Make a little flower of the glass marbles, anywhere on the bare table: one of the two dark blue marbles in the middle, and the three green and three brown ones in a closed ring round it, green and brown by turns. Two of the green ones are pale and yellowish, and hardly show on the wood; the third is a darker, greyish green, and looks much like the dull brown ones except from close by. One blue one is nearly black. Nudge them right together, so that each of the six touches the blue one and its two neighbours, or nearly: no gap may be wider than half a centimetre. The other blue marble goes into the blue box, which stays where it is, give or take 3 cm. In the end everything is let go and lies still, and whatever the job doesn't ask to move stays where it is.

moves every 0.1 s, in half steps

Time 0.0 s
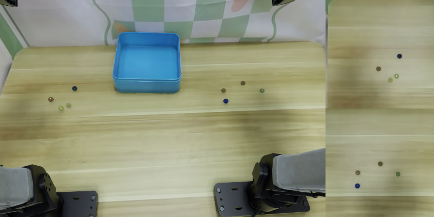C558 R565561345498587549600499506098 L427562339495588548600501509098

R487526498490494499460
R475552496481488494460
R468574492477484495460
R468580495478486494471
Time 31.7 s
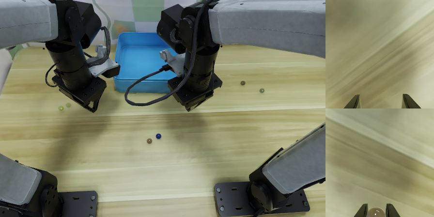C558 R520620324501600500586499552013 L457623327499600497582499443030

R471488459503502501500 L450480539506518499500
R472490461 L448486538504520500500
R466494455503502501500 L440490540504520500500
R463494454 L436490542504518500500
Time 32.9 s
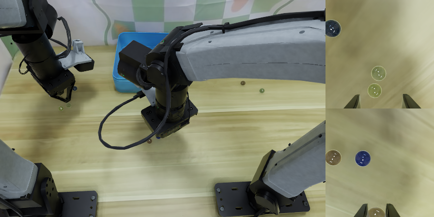C558 R508625310500600501584499555013 L439627336500600498572499430030

R502512495 L488510500
R501512497 L491512500
R501516497 L492516498
R502512499 L492514498
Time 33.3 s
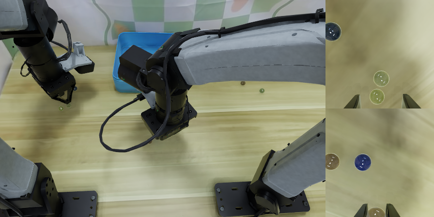C558 R508627310500600501584499554013 L439629336500600499572499430030

R504506498 L494508497
R502502499 L493502499
L493498499
L493498499
L493498499
L493498499
L493498499
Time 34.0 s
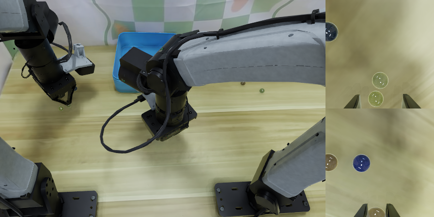C558 R508628310500600501584499554013 L439630336500600498571498430030

L493498499
L496498500
hold
hold
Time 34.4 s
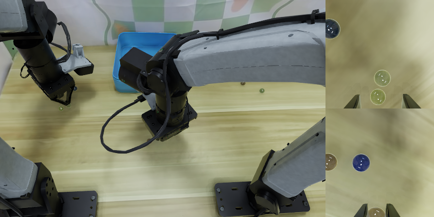C558 R508628310501600501584499554013 L438630336500600498571499430030

hold
R500512500 L500510500
R500524500 L501520502
R502530499 L502526499
R504528498 L503526496
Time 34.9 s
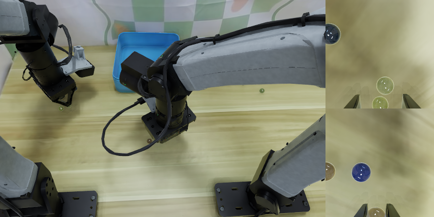C558 R507631310499600502584500554013 L438632336500600499571500430030

R504524498 L504522495
R502518499 L504516498
R502516499 L504516498
R502518499 L504518498
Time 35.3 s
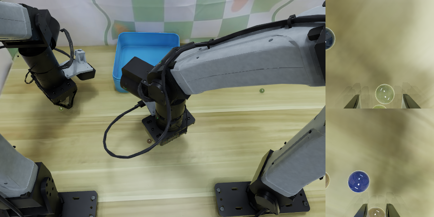C558 R507635310499600502584500554013 L438635336500600499571500430030

R504518498 L504522498
R503516496 L504518498
R504510498 L504512498
R502506499 L504506498
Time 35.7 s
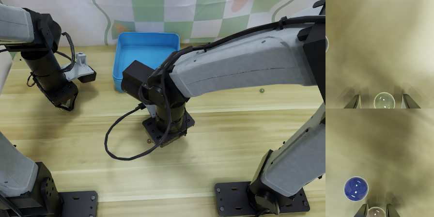C558 R508637310500600501584499554013 L438637336500600499571499430030

L504504500
L504504498
L504504498
L504504500
L503502501
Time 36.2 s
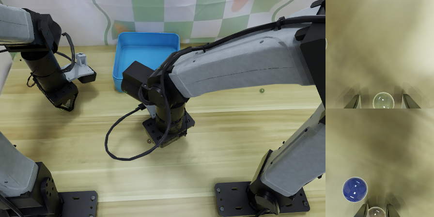C558 R508637310500600501584499554013 L438638336500600498571499430030

L503502501
L503502501
L503502501
L503502501
L503502501
L503502501
L503502501
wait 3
R500498500499500498514 L500500500500500500495
R500498500499500498510 L500500500500500500495
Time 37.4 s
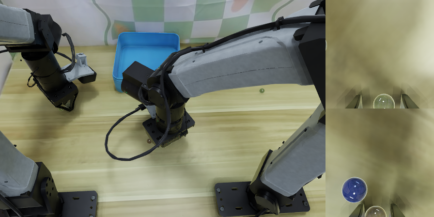C558 R508637310501600501584499554021 L438638336500600498571499430027

L502500499500500500494
R498496501 L500500500500500500494
R498496501 L500500500500500500494
R498496501 L500500500500500500494
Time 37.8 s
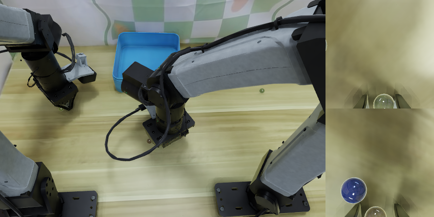C558 R508637310501600501584499554023 L438638336500600498571499430018

R496496502 L500500500500500500494
R495496503 L500500500500500500494
R495496503 L500500500500500500495
R495496503 L500500500500500500495
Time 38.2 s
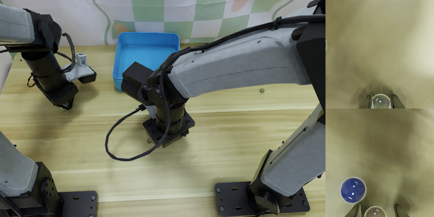C558 R508637310501600501584499554023 L438638336500600498571499430013

R495496503 L500500500500500500495
R495496503 L500500500500500500495
R488488507503500505500 L499490507504500500507
R482478512505500509500 L500482516507500501500
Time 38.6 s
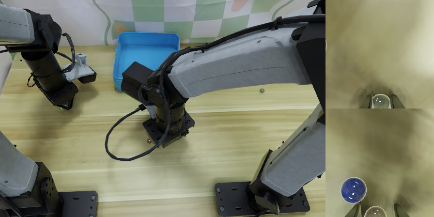C558 R508637310501600501584499554023 L438638336500600498571499430013

R482458512505500509500 L500460516507500501500
R485438510506500506500 L500438516507500501500
R501428522507504508507 L515420515510494501500
R513426536508508510507 L529410516514488501500
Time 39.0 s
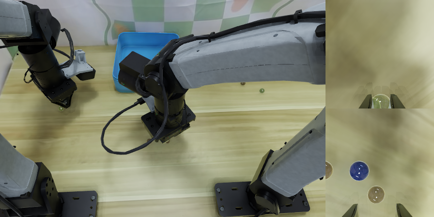C558 R509630311502600500585498553028 L439632334500600495572497431013

R536442549507510508500 L552420508514486501500
R548456558507506508500 L566434500514486501500
R556464560504502507500 L576444493512484500500
R538470543506496506500 L551454497509486500500
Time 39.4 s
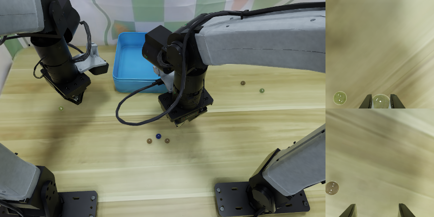C558 R518625319501600500589499545029 L450625332499600497574499433013

R536474544506494506500 L552460494509482500500
R545474548506496506500 L562462493511482499500
R560474559506500506500 L579460486511484499500
R540476544507496505500 L557464492510484497500
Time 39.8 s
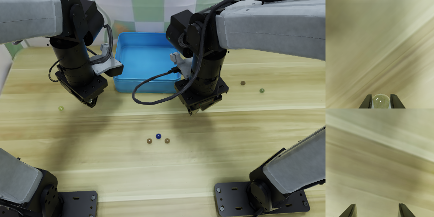C558 R526623326501600499591499541029 L460623328498600497577500436013

R540478544507494505500 L557468492510482497500
R550480550506496503500 L567470488510482497500
R562480559506498503500 L581468481510484497500
R544486542505494502500 L559468491509484495500
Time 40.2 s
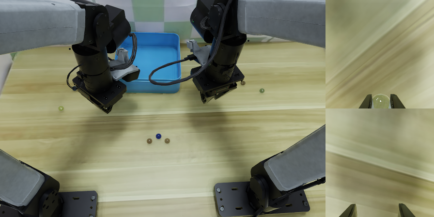C558 R535621333500600501593500538029 L470623324497600497580501440013

R545494541503494501500 L560470492509482495500
R553496546500496500500 L569472489509482495500
R566496557502500499500 L585476481507484496500
R545494541 L562478489504484495500
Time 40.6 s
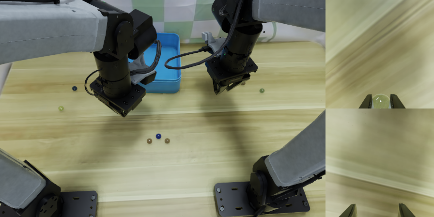C558 R543621339500600500594500535030 L479621321497600499582502443013

R547496540503494501500 L556486490503482496500
R556496547503496501500 L559490486503482496500
R569500555502500499500 L572492481503484496500
R547500540 L553490489503486496500
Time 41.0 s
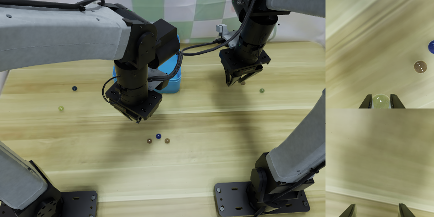C558 R553621347500600500595500532030 L489622317496600498586502448013

R547500540502496499500 L547492495503484496500
R555502545502498499500 L546496497502484495500
R560504547502500499500 L548498496502486495500
R554508541500502500500 L533508502503488494500
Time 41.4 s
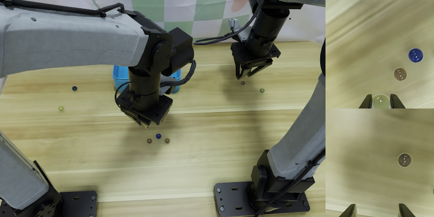C558 R560622352500600500596500529030 L493624315495600497588503453013

R544508535502502499500 L521514509503492494500
R536508528 L509514509502496495500
R519514517 L500518500
R508518514 L498518496
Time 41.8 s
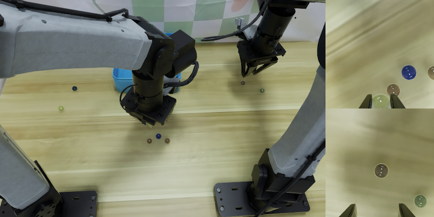C558 R565624357500600500596500526030 L496627317498600500590502455013

R501520511 L500516496
R499522503 L499512494
R500520496 L500508496
R500524491 L500504496
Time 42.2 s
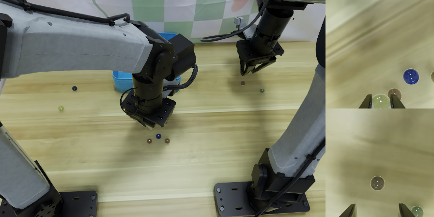C558 R565625359500600502596499526030 L495629317498600500589502455013

R501528490 L501502497
R501530490 L500502496
R500528488
R500520488
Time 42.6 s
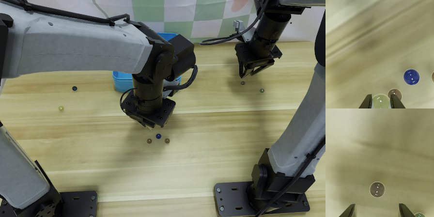C558 R565628359500600502596500526030 L495629316498600500589502455013

R500516488
R501514490
R500512491
R500512491
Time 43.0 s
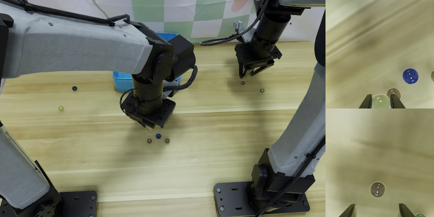C558 R565628358500600502596500526030 L495629316498600499590501455013

R500512491
R500512491
R500512491
R500512491
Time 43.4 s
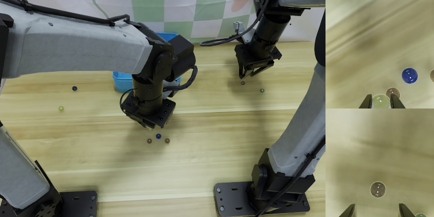C558 R565628358500600502596500526030 L496629316498600499590501455013

R501510493
R500506496
R501504497
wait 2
R500514500 L500512500
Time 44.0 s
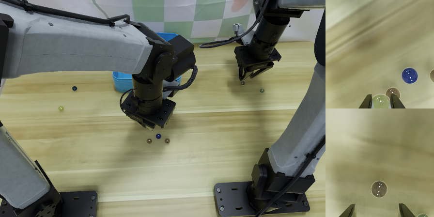C558 R565630358500600501596500527030 L496629316499600499590501455013

R502524499 L500524500
R501528497 L497530499
R502524495 L495528496
R501518497 L496524497
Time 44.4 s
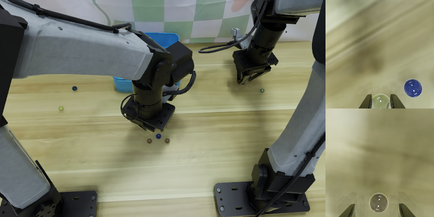C558 R565634358500600501596500527030 L496633316499600500590501455013

R501512497 L497516499
R502514499 L497516499
R502516499 L497518499
R501518497 L497520499
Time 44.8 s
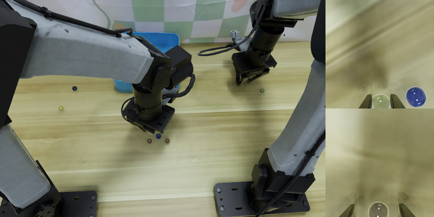C558 R565636358500600501596500527030 L496636316499600500590501455013

R500514496 L496516497
R501508497 L497510499
R502504499 L497506499
L500504500
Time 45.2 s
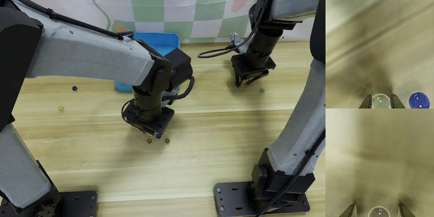C558 R565637357500600501596500527030 L495637316499600499590501455013

hold
hold
hold
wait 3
R500500500499502498495 L501500502501500502514
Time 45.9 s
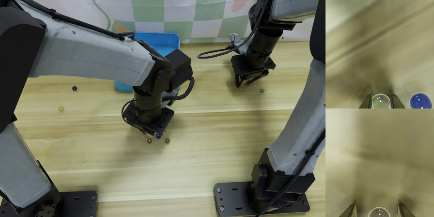C558 R565637357500600501596500528029 L495637316498600499590501455015

R500500500499502498495 L501500502500500500509
R500500500500502500494
R500498500500502500494
R500498500500502500494
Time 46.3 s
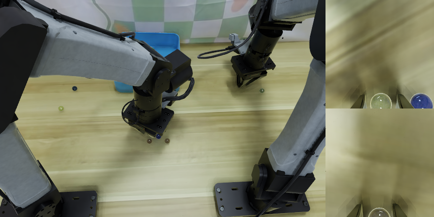C558 R565638357500600500596500528020 L495638316498600499590501455022

R500498500500502500494
R500498500500502500494
R500498500500502500494
R500498500500502500495
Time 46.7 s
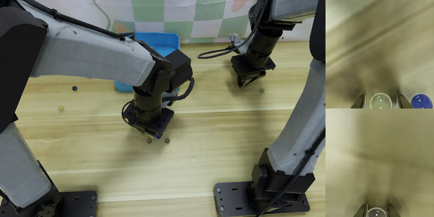C558 R565638357500600500596500528013 L495638316498600499590501455022

R500498500500502500495
R500498500500502500495
R500498500500502500507
R500490509504502500500 L507488508504500498500
